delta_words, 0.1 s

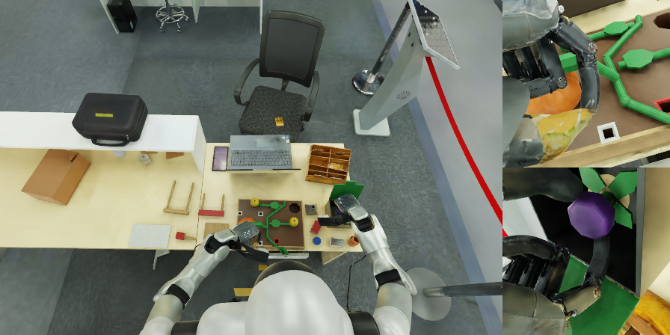R 417 1208 390, 22 98 3, -34 4 94, 33, tips 27 108 126, 18 149 137, 2 107 74, -20 110 78, -39 109 74. L 23 1158 234, 31 92 -25, -50 -7 -86, 0, tips 56 -122 107, 53 -130 124, 28 -105 68, 7 -114 72, -12 -119 68. Camera 1291, -1 89 46, 100 1 0

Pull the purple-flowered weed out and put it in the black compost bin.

R left 3 down 8 near 1 tipaway 0 close 33t500500500i500500500 L right 0 tipaway 0t500500500i500501500
